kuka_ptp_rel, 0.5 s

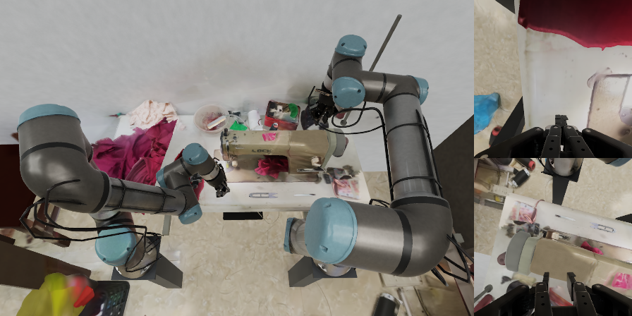R joints 79 -104 103 -90 -90 -26, 410 -319 321, 0 0 -100, -25 97 0, 30. L joints 25 -85 142 -165 -98 24, 264 31 41, -1 -33 -95, 100 0 -1, 2. Camera -200 -9 1072, 52 0 -86, -1 -100 0

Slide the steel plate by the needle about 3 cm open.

R: GRIP(30.1)
L: PTP_REL {A1 13.61, A2 10.37, A3 -10.26, A4 0.64, A5 -6.86, A6 12.58}
L: GRIP(0.2)
